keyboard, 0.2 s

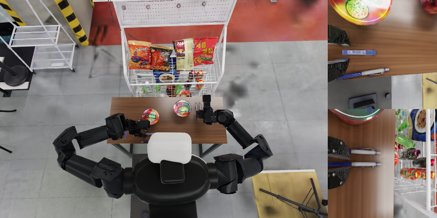R 259 1317 472, -1 90 43, 100 0 2, 16. L -131 1310 313, 41 91 0, -1 0 -100, 23. Camera 1354, -1 94 35, 100 1 0

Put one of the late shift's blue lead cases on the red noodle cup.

L> d3 f5
